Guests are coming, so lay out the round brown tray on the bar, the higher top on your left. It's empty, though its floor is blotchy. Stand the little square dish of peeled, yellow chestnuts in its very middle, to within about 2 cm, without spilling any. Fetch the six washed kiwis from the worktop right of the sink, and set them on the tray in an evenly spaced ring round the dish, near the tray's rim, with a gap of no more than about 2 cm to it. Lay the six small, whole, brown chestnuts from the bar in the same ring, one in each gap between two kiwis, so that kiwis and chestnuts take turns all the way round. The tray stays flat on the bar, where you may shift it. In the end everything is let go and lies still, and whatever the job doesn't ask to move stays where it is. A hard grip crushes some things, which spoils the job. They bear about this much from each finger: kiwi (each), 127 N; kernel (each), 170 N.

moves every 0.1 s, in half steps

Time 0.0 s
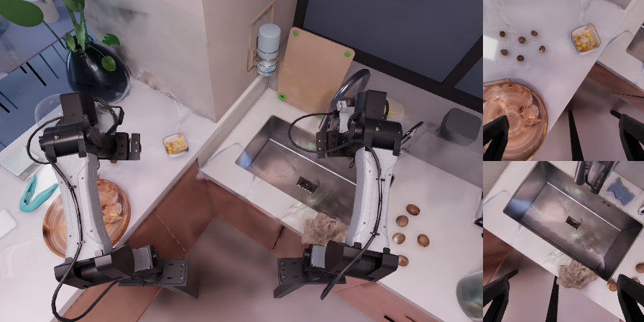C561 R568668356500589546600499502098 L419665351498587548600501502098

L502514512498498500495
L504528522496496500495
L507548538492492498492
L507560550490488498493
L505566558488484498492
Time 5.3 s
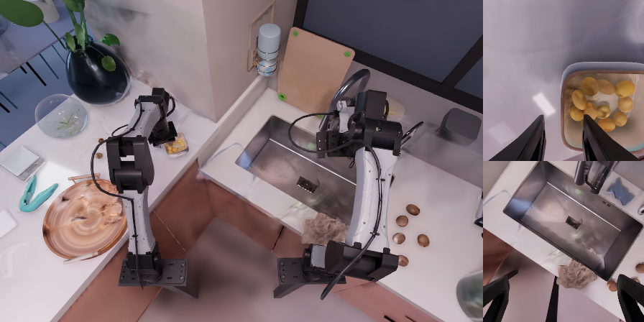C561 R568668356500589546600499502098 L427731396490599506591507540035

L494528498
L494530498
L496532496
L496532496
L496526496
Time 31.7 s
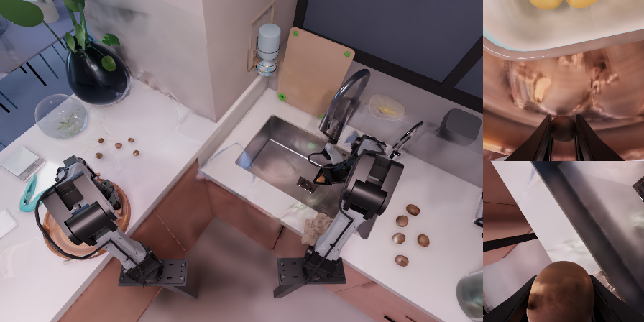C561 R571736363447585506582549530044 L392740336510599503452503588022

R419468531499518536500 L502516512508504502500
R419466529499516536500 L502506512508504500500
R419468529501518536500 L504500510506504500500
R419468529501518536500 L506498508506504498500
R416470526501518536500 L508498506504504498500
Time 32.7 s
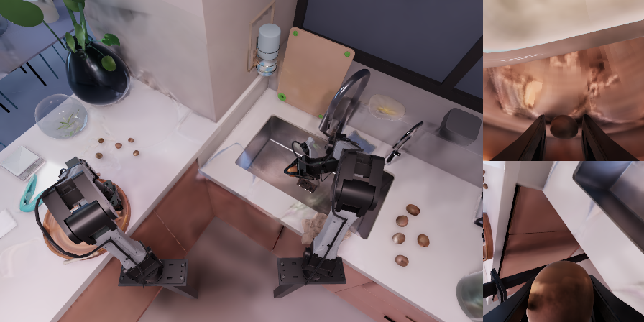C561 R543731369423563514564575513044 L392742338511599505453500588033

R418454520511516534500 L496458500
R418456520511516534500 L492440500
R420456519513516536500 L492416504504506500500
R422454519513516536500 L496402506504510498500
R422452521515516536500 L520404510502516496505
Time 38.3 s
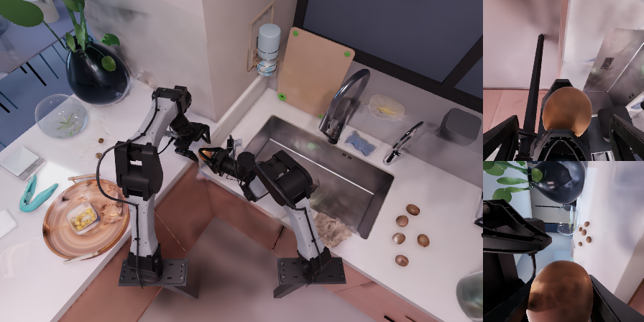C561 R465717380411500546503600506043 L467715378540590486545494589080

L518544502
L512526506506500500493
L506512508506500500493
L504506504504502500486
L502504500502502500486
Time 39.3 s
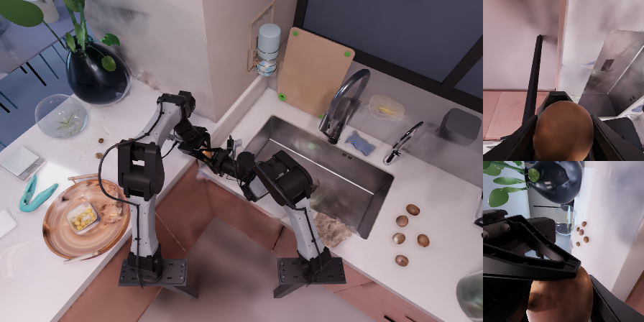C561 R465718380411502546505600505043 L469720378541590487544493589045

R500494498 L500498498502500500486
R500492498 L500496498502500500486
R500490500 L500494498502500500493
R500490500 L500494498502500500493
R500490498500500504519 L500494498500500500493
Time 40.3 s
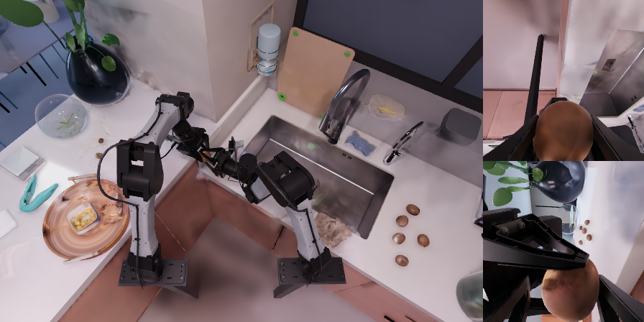C561 R468716378412500547503600505061 L467720378541590486545493589044

R566510477 L408488520502496504490
R574514479494502496500 L402492512500496506490
R576516479492502494500 L404500502498496508490
R576516481490502492500 L404500492498496510490
R576518483488502490500 L404498486498494510490
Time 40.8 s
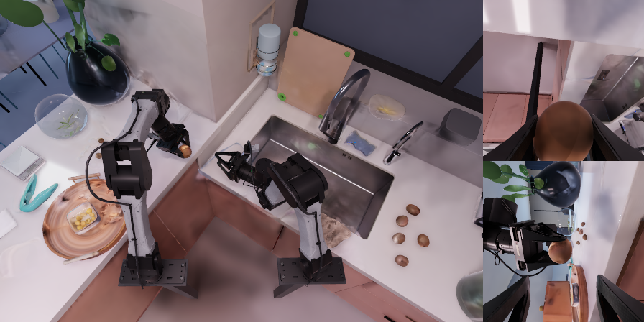C561 R482715374413502550504600503061 L449718380539591490539493592044

R576524485486502488500 L406496478498494512490
R576532487484502486500 L407492462500492512490
R576540487480502484500 L411490452502492514490
R574546485478502482500 L415488450502490514490
R576550485476500482500 L417492454504490514490
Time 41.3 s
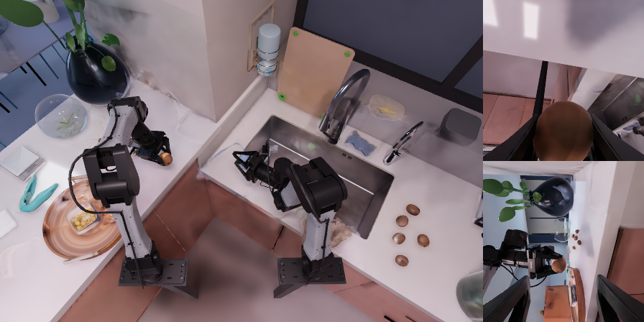C561 R497714374416507555508600499061 L433718371535593491532498595044

R576552485474500482500 L419498451506490514490
R574556483472500483500 L423502445504490514490
R574558481470500483500 L425500443504488516490
R572558479468500483500 L427500443506488518490
R572558477468502483500 L429500443506488518490
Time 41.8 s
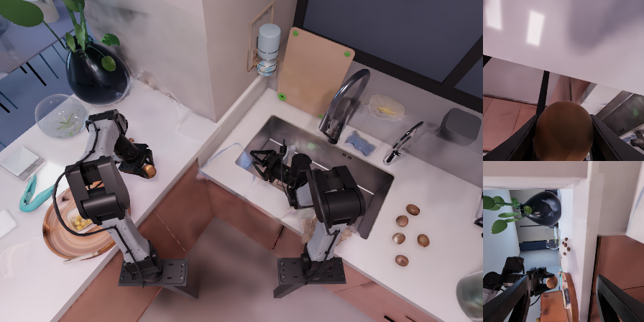C561 R513716376421517558514599490061 L421718358530595494523499597044

R574560475466502483500 L429502439504490516490
R574564473464500483500 L429502441504490516490
R572564473464500485500 L429504439502490516490
R570558473464500485500 L431506437502490516490
R568550475466500487500 L429506435502492516490
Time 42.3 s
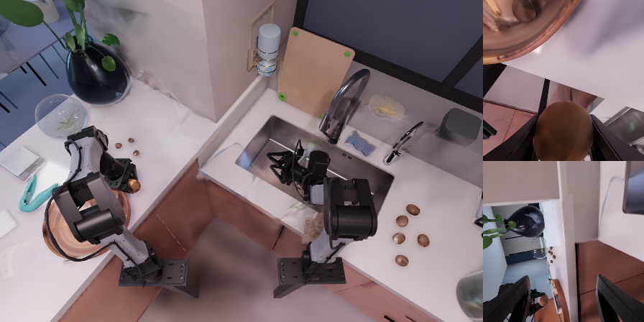C561 R529720375427532561522595477061 L410719345523597498513499599044

R568546475466500489500 L431508435502492516490
R570546473466502489500 L431512435502494516490
R567548467464502489500 L431518435502494516490
R565544465464500491500 L433520437500496514490
R563542463464500491500 L437532441500496514490
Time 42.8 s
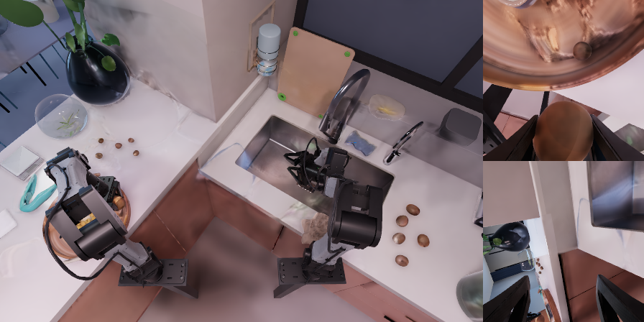C561 R545724376436546561529589465061 L399722331518598500504499600044

R561540459464502493500 L443544447500498514490
R559544453464502493500 L461562465500502512490
R561548451462504493500 L472570483502504510490
R563548451462504493500 L478566500504506510490
R563550449462504493500 L480560506504504508490
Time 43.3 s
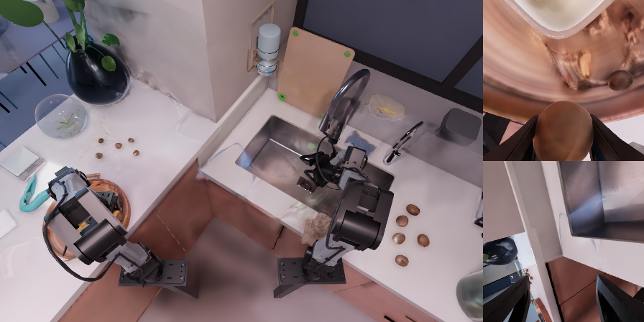C561 R560726374444557560534582453061 L396733324515599500503499600044

R559552445460504495500 L480550508502502508490
R557552441460506495500 L482542506500502506490
R555550439460506495500 L482528504
R555550437460506495500 L484518502
R553548435460506497500 L486512500
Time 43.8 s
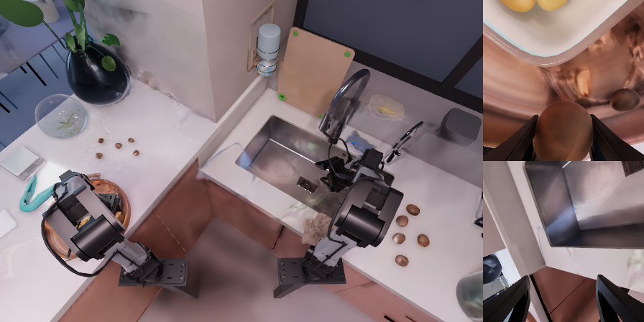C561 R575730369455570555537571440061 L395738325513599502503497600044

R553548433460506497500 L488510498
R549546429462506499500 L490510496
R547546427462506499500 L492508496
R545546425462506501500 L494502498498500502519
R543544425462506501500 L494502498498500502519
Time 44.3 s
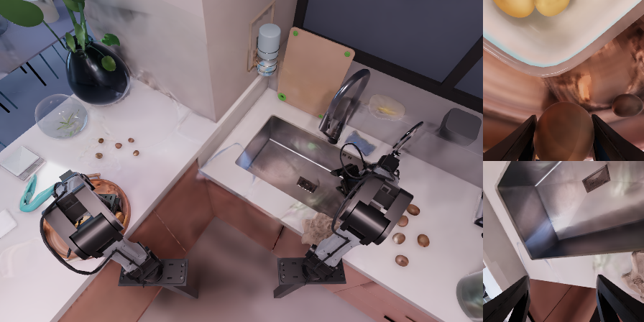C561 R589735362466580549538559429061 L395739325513599501504499600054

R543544425464506501500 L494492500498500502514
R541542425464506501500 L494480500
R539542425464506501500 L494460502
R539542425464506503500 L492446502
R539542425464506503500 L490428508
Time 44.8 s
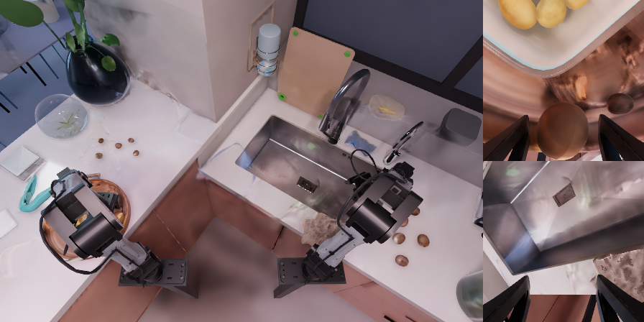C561 R603739354477588541537547420061 L393736325512599500504500600061

R539540425464508505500 L488414512502502500500
R535540425466506505500 L483416528504504504500
R535540425466506505500 L481426542502508506500
R533540425466506507500 L479444554502510508500
R533540425468506507500 L479462564500514508500
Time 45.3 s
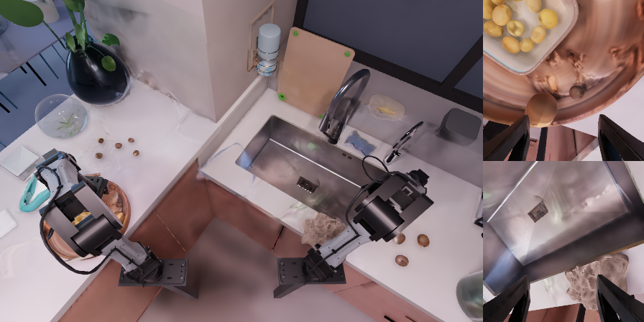C561 R617743346488594531534534412061 L386723335506600503509496600061

R531540425468506507500 L477480566500514510496
R531540425468506509500 L473486571500514512500
R531540429470506509500 L469488575502514514495
R531542429470506509500 L465490581504514516500
R527542429470506511500 L463492581504516518500
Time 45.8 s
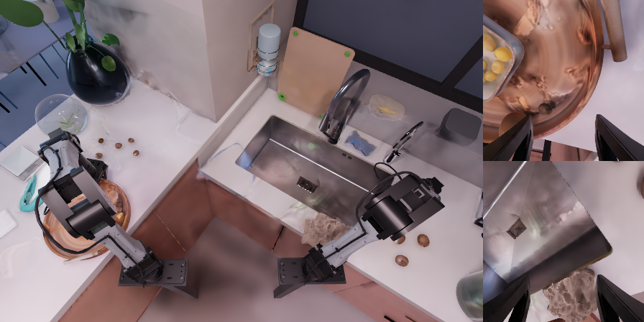C561 R630747338497598522529522407061 L381722349499600502520498598056

R529544431472506511500 L462494585506516520500
R529544433472506511500 L460494587506518520500
R529546433474506510500 L460494587508518520500
R529548437474504510500 L460496589508518520495
R529548439476504510500 L460496587508518520495
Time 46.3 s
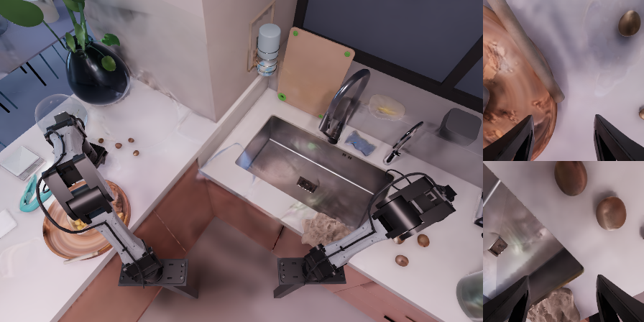C561 R643752331503599513524512404061 L374723365489599506531498595053

R531550441476504510500 L460498589508516520495
R527548443478504512500 L462500585506516518500
R509542452480502514500 L471498563506512514500
R501542456484500516500 L475498554506510512500
R493540460484500516500 L479498546504508510500
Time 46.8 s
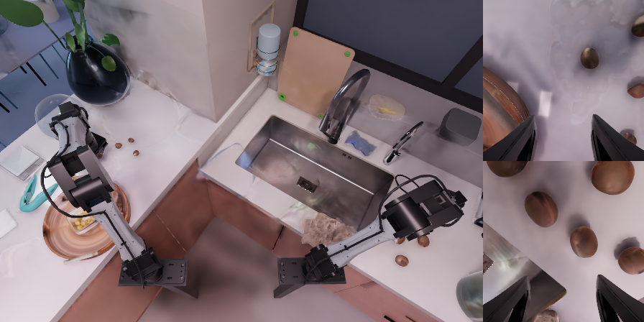C561 R653756326508599506521505402061 L368725377482598509539499592049

R493542462486500518500 L479498548504508510500
R489540462486500518500 L485500544504506508500
R479536466488500518500 L493498530504506506500
R475534468488500520500 L492496526504504504500
R473536470490500520500 L490494526504504504500
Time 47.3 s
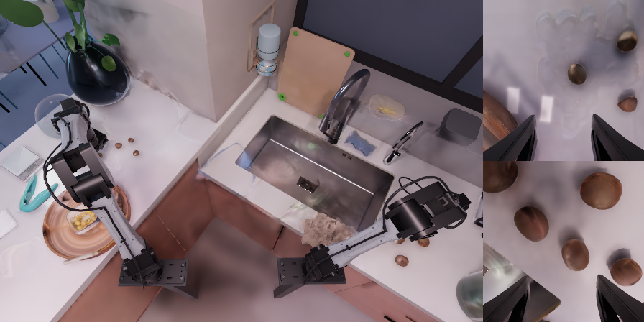C561 R657757324509599504521502402061 L366727382479597509542500591049

R475538468490500522500 L489496530504504506500
R473538466490500522500 L492500526504504504500
R473538468490498522500 L494500524
R471536469490498522500 L492498526504502504500
R467534471490498522500 L494496524504502504500
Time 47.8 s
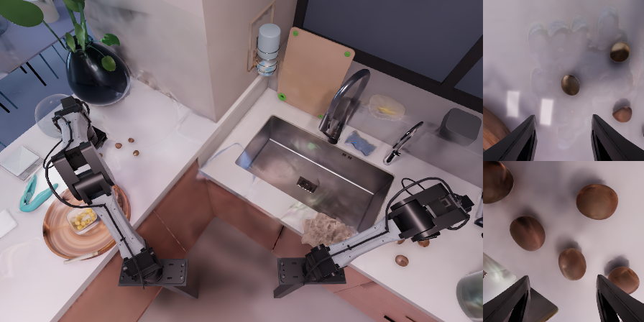C561 R660759324510599504521502402061 L364728386478597511543500590049

R463532471490500522500 L498494518
R459532473490500522500 L500494514
R459532473490500524500 L500492512
R459532473490500524500 L500492512
R459532473490500524500 L500492512
R457526473490500522500 L500494510
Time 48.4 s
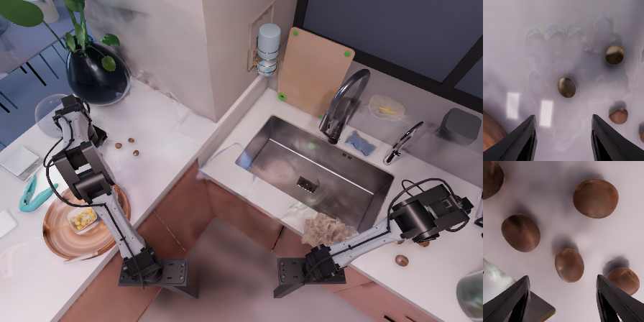C561 R659761322506600503520501402061 L364727387477597511543500590049

R464516481492498516500 L500496506
R476504488496498510500
R484502494498498506500
R488502496
R494502498
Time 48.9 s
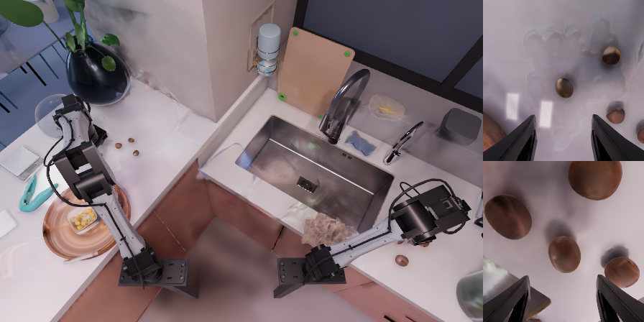C561 R656762320501600500521500402061 L364727387477597512544500590049

R496502498
hold
hold
hold
hold
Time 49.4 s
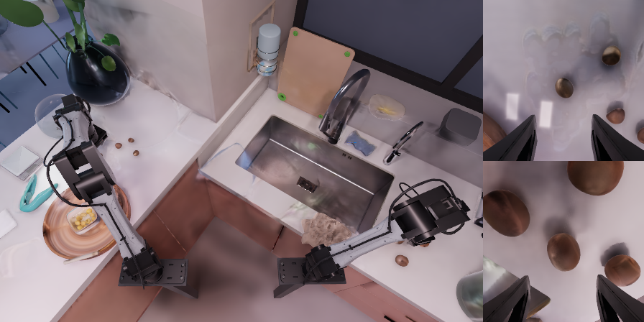C561 R655763320500600500521500402061 L364727387477597512544500590049

hold
R502512502500492500500 L496514502
R502526502500484500500 L492528504
R502544500500480500500 L488546506
R502556500500478500500 L488556502
R502548500500482500500 L492550498
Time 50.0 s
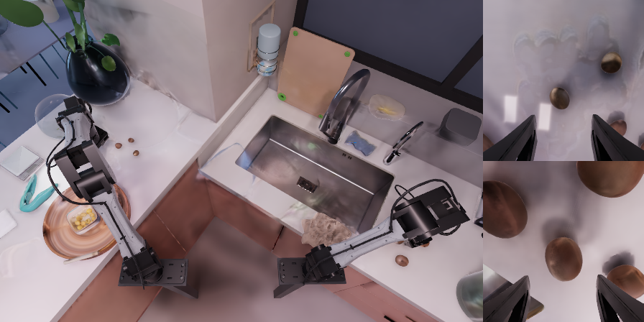C561 R654768320498600499530500405061 L363732389476596513544499590049

R506540502502488498500 L494546496
R510530502502492496500 L494538496
R510528504502496496500 L494536496
R506524502 L496530492
R504524502 L496530490
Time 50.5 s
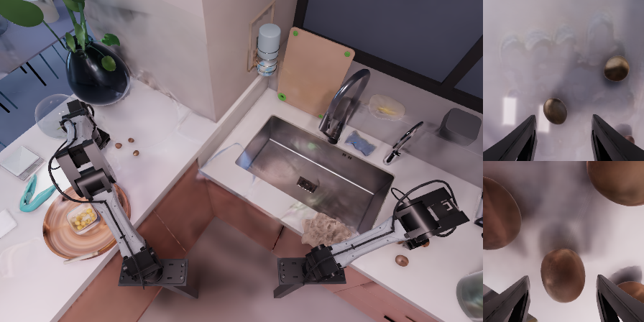C561 R655773319499600500534500406061 L362737391476596514545499590049

R504522502 L496530488
R504524502 L496532488
R502524502 L496534486
R502524502 L496532486
R502518502 L496526484
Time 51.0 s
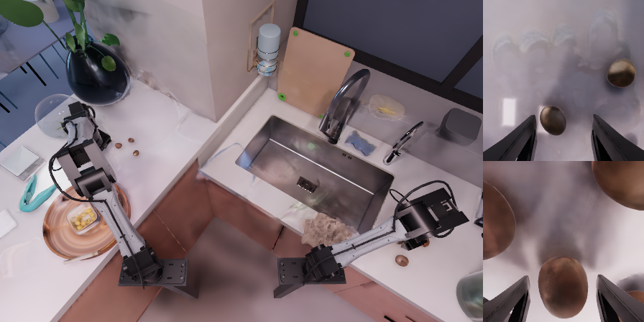C561 R655776319499600500534500406061 L361740392476596514545499589049

R502512502 L498522484
R502510502500500498495 L500518484496498498495
R502508502500500500495 L500516484496498496495
R502508500500500500492 L500516484496498496492
R502508500500500500492 L500516484496498496492
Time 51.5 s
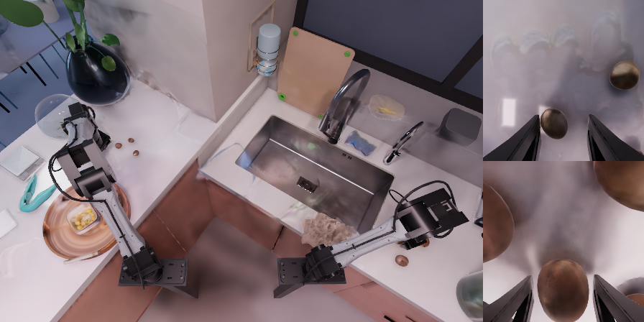C561 R655777319499600500534500406053 L361740391476596513544499590041

R502506502500500500492 L502514486496500498492
R504502502500500498492 L502510490498500498492
R506500502502500498492 L502504498500500498492
R506498502502500498492 L500498502502500500492
R504498502500500498492 L498496504502500500492
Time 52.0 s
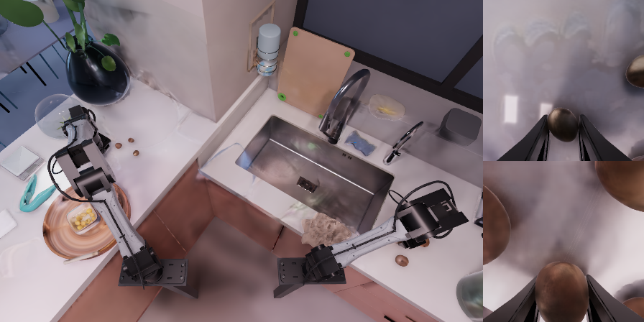C561 R655778319500600500534500406040 L361742389477597511544500590028

R502498502500500500492 L500496504502500500492
R502498502500500500492 L500498502502500500492
R502498502500500500495 L500496502502500500492
R502498502500500500495 L500498502500500500495
R500498502500500500506 L500498500500500500495
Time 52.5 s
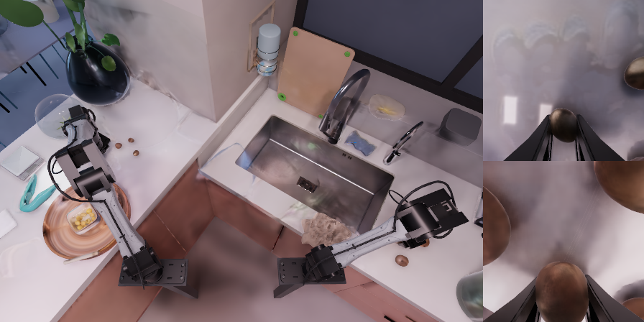C561 R655778319500600500534500406038 L361742390476596512544500590022

L502498500500500500506
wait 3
R498486500 L504484498
R498474498 L508470496
R496454498 L514448494500502500500
R496432498 L518424492502504500500
R494410504504498498500 L522400482502520500500
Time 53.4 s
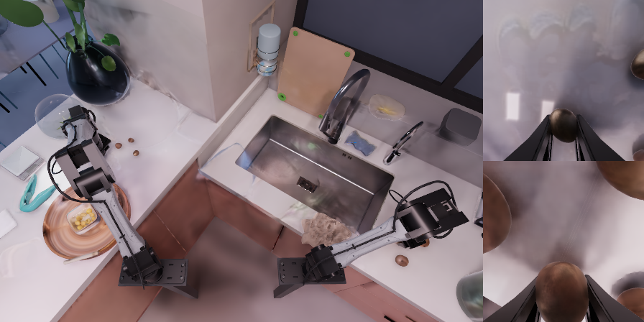C561 R654775319498600499534500406038 L362741387478597509545501589022

R490396508506498498500 L522380478504534502500
R472400513508496502500 L523386466506548502500
R452410515508496508500 L523408452502556500500
R434424521510494512500 L519438440500558498500
R427432529512492512500 L515454440498560500500
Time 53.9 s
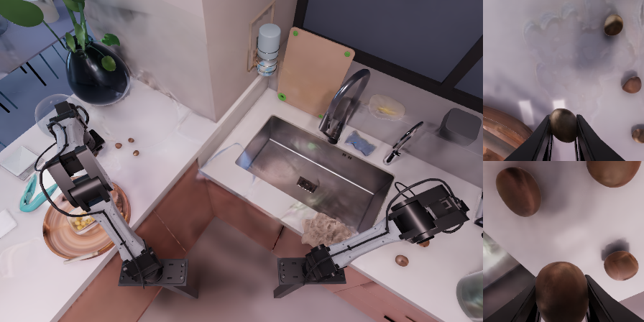C561 R651759321497600503535503406038 L366725379483597515567500574022

R423438537514492512500 L515462444500564500500
R423442541516492512500 L513462450504566502500
R423448543516494512500 L511464452506566502500
R421454543518494514500 L509468452508566502500
R419458545518496514500 L507472452508566502500
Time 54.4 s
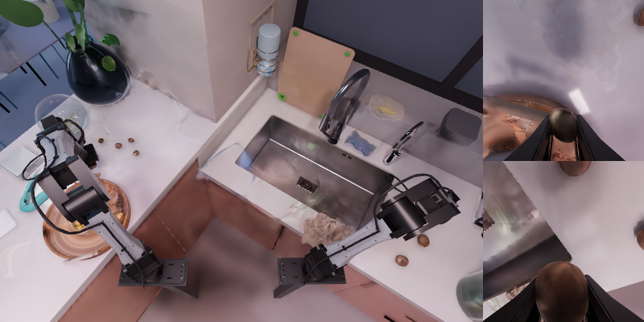C561 R639753327491599509540512409038 L367724367491598517587500549022

R419462545518496514500 L509478452508566502500
R419462547518496514500 L511484448508566502500
R419462547520496514500 L513492446508566502500
R419464547520496514500 L511510452508564502500
R417464548520496516500 L509528458508564502500
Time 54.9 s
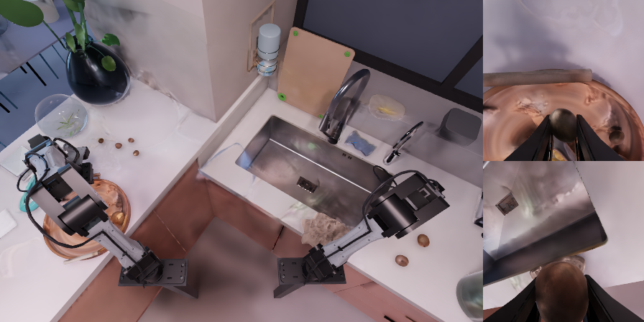C561 R624748336482597517543524413038 L369727352501598518599496513022

R419464547522494516500 L508546486510548504500
R419464547522494516500 L506556510510532504500
R417464548522494516500 L503550528512518504500
R419464547522496516500 L497548532510510504500
R419464549524496518500 L501544528508506502500
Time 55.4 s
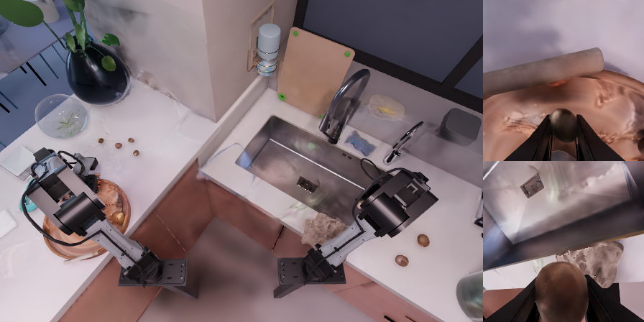C561 R611745343473593524545534418038 L369736350503598519600497499022

R421464549524496518500 L504536526508506500500
R423464551526494516500 L506520522506504500500
R423464551526494516500 L506510518506504500500
R421464551528494515500 L508504514506504498500
R423462551528496517500 L510504512504504498500
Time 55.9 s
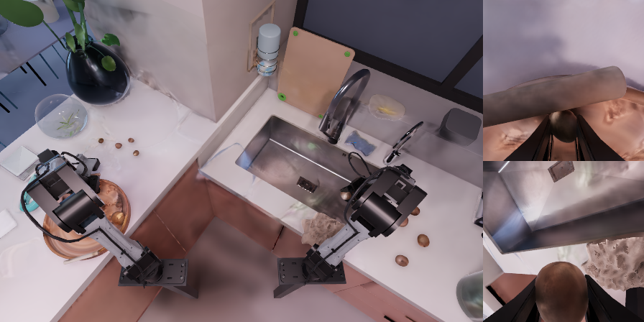C561 R595741352462587533545548425038 L368740352501598520600499497022

R423462551528496517500 L512504510
R425460551528494517500 L512504510
R423462551528494517500 L512502508502502496514
R421460549530494519500 L508500506502502496512
R419460545530494519500 L504492500502500498507
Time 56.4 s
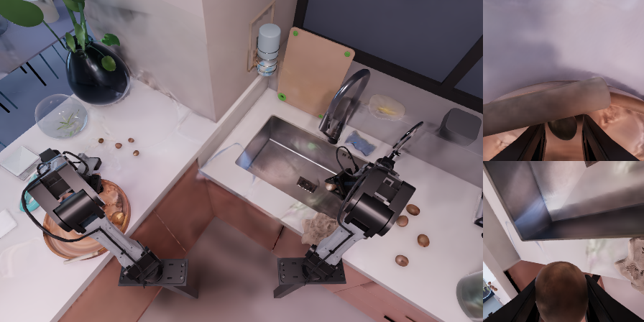C561 R581738360452578539544560434038 L369741353503598522600498496034

R419460545530494519500 L502482496
R419458543530494519500 L500466490
R419458541530494519500 L498450488
R419458537530494519500 L500424486498496500500
R419456537530494519500 L502398490500492502500
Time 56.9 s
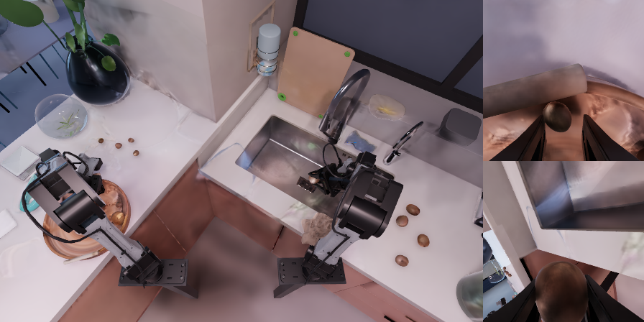C561 R565735365442569545540571443038 L371738352506598520600495496034

R419456535532494519500 L514388500498486502500
R419454533532494519500 L536396501494480498500
R419454529532492519500 L558416505488474494507
R419452529532492521500 L570432507486472492507
R418452528534492521500 L574444507484466494508
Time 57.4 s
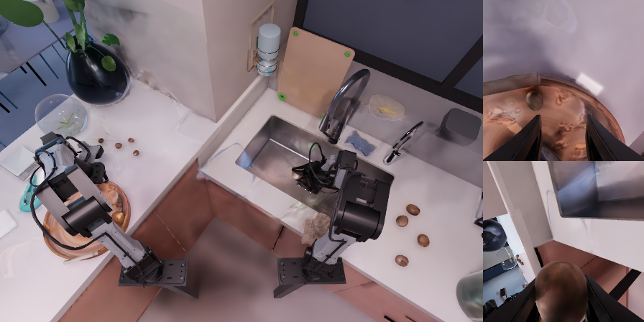C561 R550733369434558548535580452038 L381725355509598517600491503041

R416450524534492521500 L570448509484462496500
R416448520534492519500 L566452515484460496506
R418444522536492519500 L564454519484458498505
R418442520538492519500 L564458519484458498507
R418442520538492519500 L566466519482456496500
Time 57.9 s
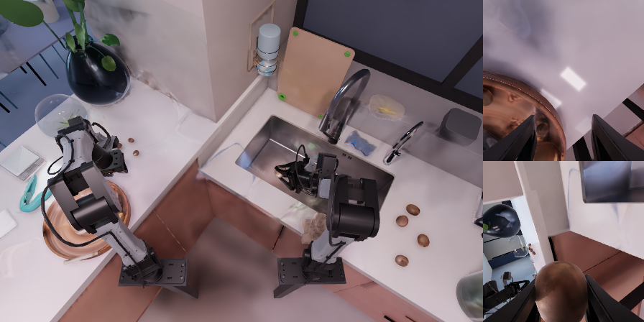C561 R533730369426545550529588463038 L397720361512599509597486520051

R418444518536492519500 L566472517480456494506
R420448515534492519500 L566478519478454494500
R422452515532494517500 L568484519478454492506
R422454513532496517500 L570486519476454492500
R424450513534498515500 L572482519478454490506
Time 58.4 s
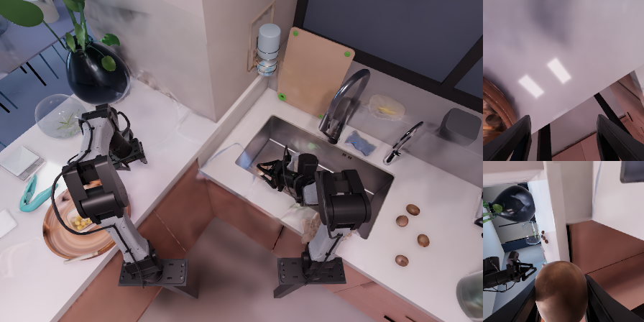C561 R516727370419533549523594474038 L412718367517599501590484540060

R424450511534498517500 L572482521478454490500
R426448513534500517500 L574480519478454490506
R426446513532500517500 L574482519478454490505
R424444513532500517500 L574482519478454490507
R424438515534500519500 L574482519478456490500
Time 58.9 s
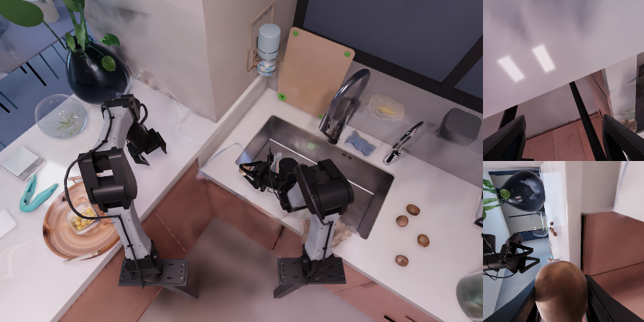C561 R500726369415523547517597483038 L428717374524597496579483559069

R424438519534500519500 L576482519480456490506
R424440519532500519500 L576482519480458490500
R424440519532500519500 L576484517480460490506
R424440519530500519500 L576484519480460490500
R426444521528500519500 L576488517480462490506
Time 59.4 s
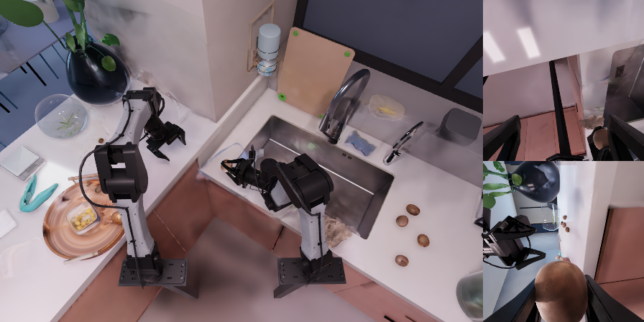C561 R485723371412514545512599492038 L443716379532595493566483573077

R426448523526500518500 L578488515480464490500
R431452529524502516500 L580492511480466492500
R437456529520504514500 L576494505480468492500
R456460523516504512500 L552494499484474496500
R470468519512504510500 L540500493486476498500
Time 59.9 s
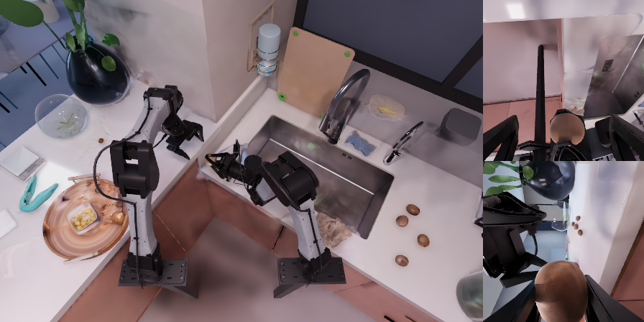C561 R471719376411505545506600501038 L460716382539591489553487584081

R478474514510504508500 L530502489488478500500
R478478512508504506500 L528508487488482500500
R478478508508502506500 L526508484490484500500
R486478504508502506500 L516502488492488502500
R488478504508502506500 L510498490496490502500
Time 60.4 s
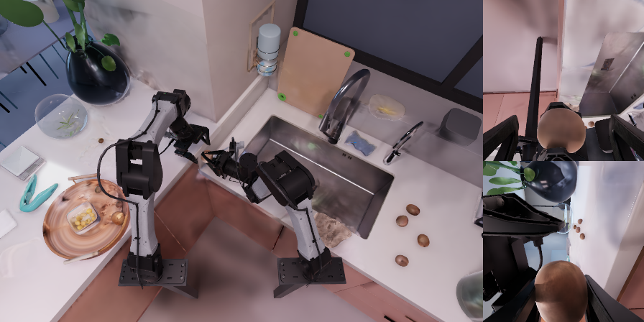C561 R468719379411505546506600502038 L466719380541590487547491588081

R490480504508500506500 L508494492498492502500
R486478504508500506500 L510494490498492504500
R486476502508500506500 L512492488498494504500
R486476500508500506500 L512488490500494504500
R488476500508500506500 L508488490500494504500
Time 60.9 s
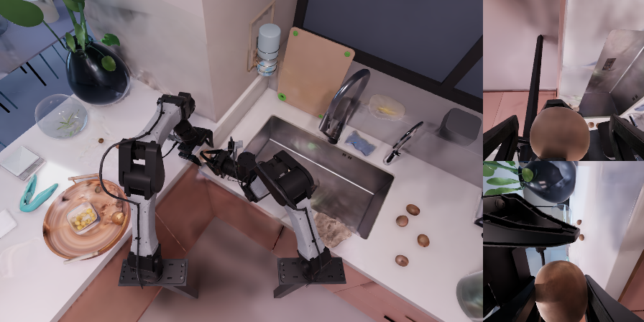C561 R466720380411505546507600501038 L469722379541590486547493588081

R490476502508500506500 L502484492500494504500
R494476500508500506500 L498478494502494502500
R494476500508500506500 L496476496502494502500
R496476498510500508500 L494476494
R496476498510500508500 L494474494
